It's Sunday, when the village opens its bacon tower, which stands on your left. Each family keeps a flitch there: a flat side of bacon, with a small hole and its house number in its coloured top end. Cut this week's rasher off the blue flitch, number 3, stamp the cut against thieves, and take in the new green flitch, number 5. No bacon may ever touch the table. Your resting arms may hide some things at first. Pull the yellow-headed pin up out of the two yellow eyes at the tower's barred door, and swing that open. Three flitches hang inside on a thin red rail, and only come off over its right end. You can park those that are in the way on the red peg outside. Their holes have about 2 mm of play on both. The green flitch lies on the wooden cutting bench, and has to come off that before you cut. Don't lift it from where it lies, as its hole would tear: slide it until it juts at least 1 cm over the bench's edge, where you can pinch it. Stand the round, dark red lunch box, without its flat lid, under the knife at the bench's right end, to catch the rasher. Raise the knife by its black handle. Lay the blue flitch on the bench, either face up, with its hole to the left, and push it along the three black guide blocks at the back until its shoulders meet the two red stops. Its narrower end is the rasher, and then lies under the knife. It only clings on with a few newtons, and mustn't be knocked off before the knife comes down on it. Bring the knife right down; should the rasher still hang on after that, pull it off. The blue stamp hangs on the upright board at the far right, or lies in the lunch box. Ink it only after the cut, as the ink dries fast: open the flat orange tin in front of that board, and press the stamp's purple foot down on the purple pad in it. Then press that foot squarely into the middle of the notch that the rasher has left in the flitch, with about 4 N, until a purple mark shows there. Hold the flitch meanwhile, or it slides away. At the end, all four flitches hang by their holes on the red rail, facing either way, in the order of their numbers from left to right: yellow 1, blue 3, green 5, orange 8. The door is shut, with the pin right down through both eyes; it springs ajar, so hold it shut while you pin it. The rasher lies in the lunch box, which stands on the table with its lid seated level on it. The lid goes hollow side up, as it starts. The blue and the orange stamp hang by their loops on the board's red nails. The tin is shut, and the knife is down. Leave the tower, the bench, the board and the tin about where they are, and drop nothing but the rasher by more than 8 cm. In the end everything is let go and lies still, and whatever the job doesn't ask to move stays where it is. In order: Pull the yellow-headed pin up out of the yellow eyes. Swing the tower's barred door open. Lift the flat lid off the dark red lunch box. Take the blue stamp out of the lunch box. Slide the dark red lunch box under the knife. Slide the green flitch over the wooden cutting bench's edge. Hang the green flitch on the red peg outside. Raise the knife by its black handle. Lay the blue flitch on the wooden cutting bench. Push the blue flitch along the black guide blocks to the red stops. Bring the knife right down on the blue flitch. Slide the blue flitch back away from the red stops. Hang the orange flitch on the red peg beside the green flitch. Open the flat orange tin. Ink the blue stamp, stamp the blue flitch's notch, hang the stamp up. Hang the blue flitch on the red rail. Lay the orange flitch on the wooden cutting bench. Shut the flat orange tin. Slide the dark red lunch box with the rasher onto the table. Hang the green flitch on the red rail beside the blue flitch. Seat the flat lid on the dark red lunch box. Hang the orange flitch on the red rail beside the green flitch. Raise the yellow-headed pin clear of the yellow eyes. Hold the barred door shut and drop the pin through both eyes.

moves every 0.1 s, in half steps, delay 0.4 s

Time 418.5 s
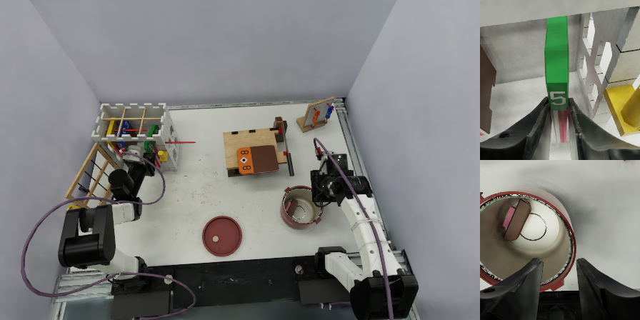C561 R565719331497590544600503501033 L418714379517505598599499483014

L495510516498490498490
L499506514498492498490
L503504514
L507502512500498498490
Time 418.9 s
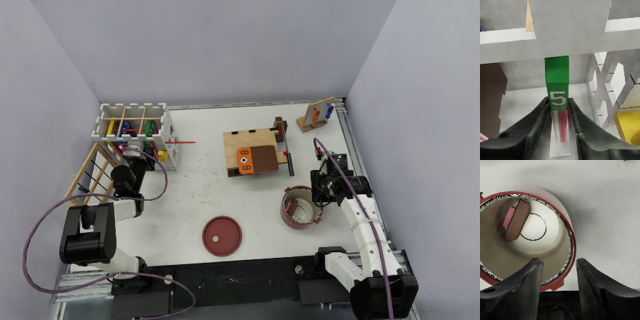C561 R565719331497590544600503501033 L417711383509502600600499491014

L507504510
L505506508
L503508508
L503508508
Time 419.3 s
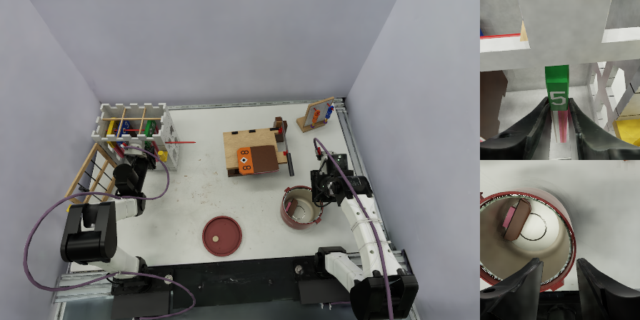C561 R565719331497590544600503501033 L418711384507502600600499493014

L501508508
L501508508
L502506506
L500504504
hold
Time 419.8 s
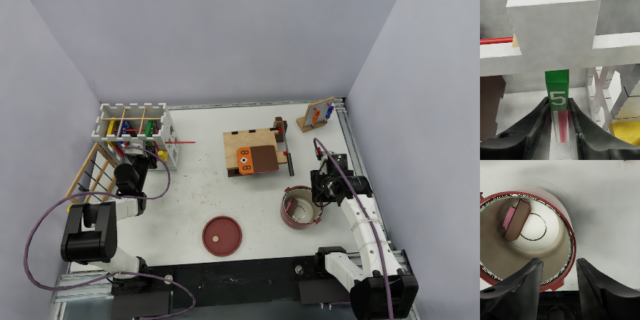C561 R565719331497590544600503501033 L418711384508502600600499492014

hold
L498496500
L500496500
L500496500
